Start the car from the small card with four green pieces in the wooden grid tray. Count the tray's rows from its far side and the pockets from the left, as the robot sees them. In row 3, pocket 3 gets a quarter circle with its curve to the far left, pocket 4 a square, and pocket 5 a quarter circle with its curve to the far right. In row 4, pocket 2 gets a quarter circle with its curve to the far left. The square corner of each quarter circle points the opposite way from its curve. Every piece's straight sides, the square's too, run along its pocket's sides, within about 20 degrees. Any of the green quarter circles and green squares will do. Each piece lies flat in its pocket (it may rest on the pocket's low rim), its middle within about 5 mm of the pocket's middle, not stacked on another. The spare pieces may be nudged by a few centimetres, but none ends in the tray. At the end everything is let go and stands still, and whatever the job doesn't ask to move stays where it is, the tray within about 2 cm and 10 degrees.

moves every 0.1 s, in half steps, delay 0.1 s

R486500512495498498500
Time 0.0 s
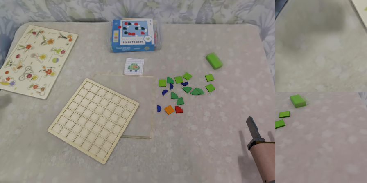C565 R585625280503536593600502495078e590602129 L378626303499600499577501564078e394605245

R471502522490496494500
R453498540480494488494
R440500549470492481494
R432492557462486479494
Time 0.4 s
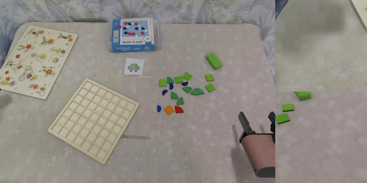C565 R579626285504546588600496498074e585610141 L378626303499600499577501564078e394605245

R430492560458482479495
R432488561458480479494e446548716
R432488559458478479500e451520718
R434492556457476482495
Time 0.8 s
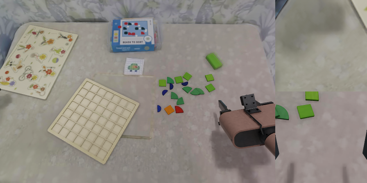C565 R566626296503571570597482515067e575621179 L378626303499600499577501564078e394605245

R438494554456474484500
R441494552455474487500
R442496550455472487500e490442666
R446498548453470488500e496432650
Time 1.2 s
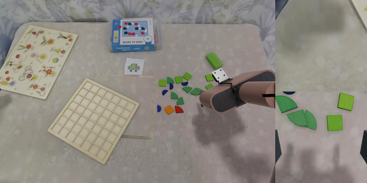C565 R553626306500590543590481539063e568616217 L378626303499600499577501564078e394605245

R449502546453468490500
R455504539459472494500
R460504532465476498500
R471506522474482497500
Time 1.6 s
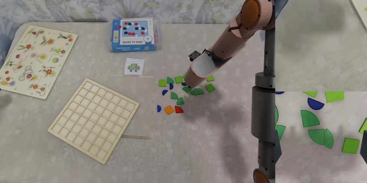C565 R543626315499599513579492561063e566602242 L378626303499600499577501564078e394605245

R479508515481486498500e505460545
R488510506488492499500e515476529
R497510504493496499500
R500508500
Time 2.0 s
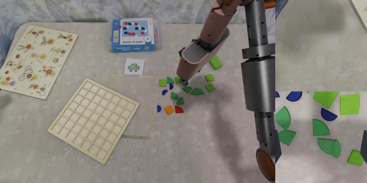C565 R539628317499600501573500568063e565595250 L378626303499600499577501564078e394605245

R500506500
R502504499
hold
R501504497
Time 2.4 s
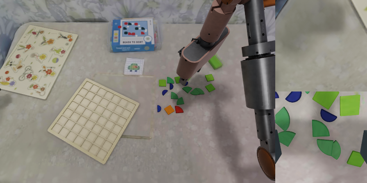C565 R539628317499600500573501568063e566594251 L378626303499600499577501564078e394605245

R501504497
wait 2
R503512496499500498490
R505524493499500498490
R512546487500500500481
R515562486500500500484
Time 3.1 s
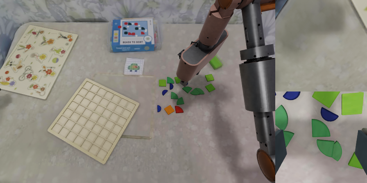C565 R540632317499600500573500569050e566596250 L378626303499600499577501564078e394605245

R513552486500500500494
R510538488e524516486
R505522493e522506495
R505512497
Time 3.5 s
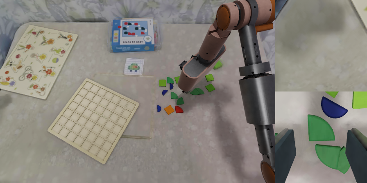C565 R542641314499600500573501569039e569600245 L378626303499600499577501564078e394605245

R502506499
hold
hold
hold
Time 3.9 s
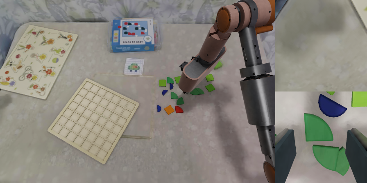C565 R542642314499600500573500569039e571601245 L378626303499600499577501564078e394605245

hold
R498508501
R498516501
R497520499
R499520498
R500514500
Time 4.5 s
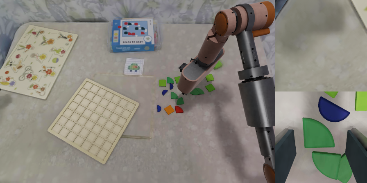C565 R542645315499600501573500569039e571601244 L378626303499600499577501564078e394605245

R500508500
R500504500500498500481e513498504
R500502500500498500481e513498504
R502502499500500500493
